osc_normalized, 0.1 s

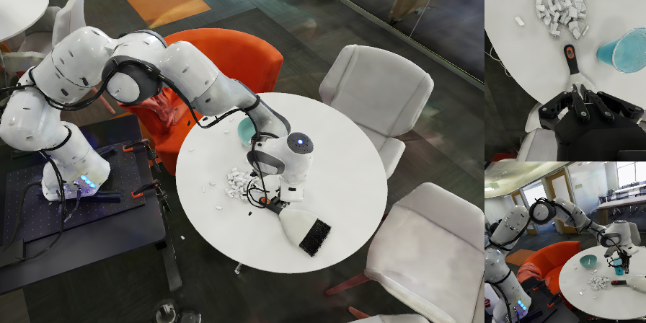R 617 -338 131, 1 -1 -100, 97 26 1, 15. Camera 296 -700 1062, 22 52 -83, 93 -36 2

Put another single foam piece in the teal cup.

[0.092, 0.096, 0.041, -0.001, 0.003, 0.110, 1.00]
